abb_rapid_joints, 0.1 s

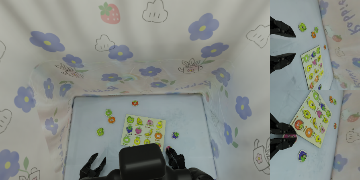R joints 76 -9 -3 -141 0 10 9, 167 -207 65, 73 22 -65, 28 -96 -1, 11. L joints 80 17 17 -132 9 -12 -24, 154 232 108, 75 -43 -50, -50 -87 0, 51. Camera 58 5 1291, 41 -1 -91, -7 -100 -2
T_ROB_R: MoveAbsJ [75.9,-9.3,-2.9,-140.6,0.2,9.7,9.2], vmax, fine, tool0;
T_ROB_R: g_MoveTo 10.9;
T_ROB_L: MoveAbsJ [79.6,17.2,17.4,-132.2,8.7,-11.8,-24.3], vmax, fine, tool0;
T_ROB_L: g_MoveTo 51.2;

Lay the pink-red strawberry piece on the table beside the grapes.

T_ROB_R: MoveAbsJ [72.9,-3.9,-5.5,-140.4,-4.4,12.9,4.8], vmax, fine, tool0;
T_ROB_R: g_MoveTo 0.0;
T_ROB_L: g_MoveTo 52.0;
